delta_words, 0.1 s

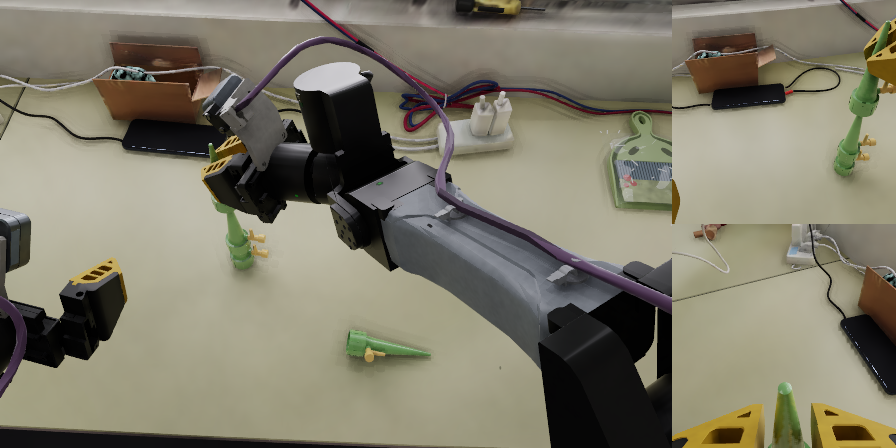R -127 494 387, -85 37 37, 41 3 91, 16. L -251 462 258, 25 32 92, 97 -1 -26, 93. Camera 699, 0 84 54, 100 0 0

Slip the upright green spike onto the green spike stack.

R right 2 down 14 tipaway 1 close 15 L right 0
